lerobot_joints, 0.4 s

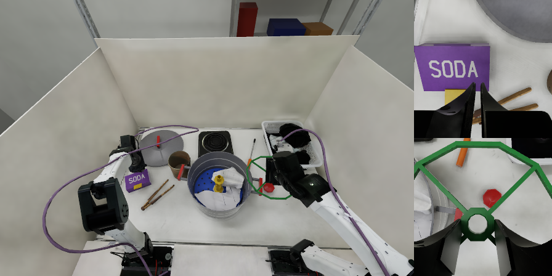R joints 27 64 61 -43 22 18, 284 -220 225, 74 -3 -67, -2 -100 3, 42. L joints 15 98 72 -36 -4 -8, 367 415 105, 41 19 -89, 42 -91 0, 5. Camera -75 35 873, 65 4 -76, 3 -100 -2
{"right_j1.pos": 27.1, "right_j2.pos": 63.8, "right_j3.pos": 61.2, "right_j4.pos": -43.3, "right_j5.pos": 21.9, "right_j6.pos": 18.4, "right_grip.pos": 49, "left_j1.pos": 14.8, "left_j2.pos": 98.2, "left_j3.pos": 71.6, "left_j4.pos": -36.4, "left_j5.pos": -4.4, "left_j6.pos": -8.4, "left_grip.pos": 6}

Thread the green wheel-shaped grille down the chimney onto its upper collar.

{"right_j1.pos": 31.7, "right_j2.pos": 69.9, "right_j3.pos": 63.5, "right_j4.pos": -33.3, "right_j5.pos": 5.6, "right_j6.pos": 4.9, "right_grip.pos": 35, "left_j1.pos": 14.8, "left_j2.pos": 98.2, "left_j3.pos": 71.6, "left_j4.pos": -36.4, "left_j5.pos": -4.4, "left_j6.pos": -8.4, "left_grip.pos": 6}
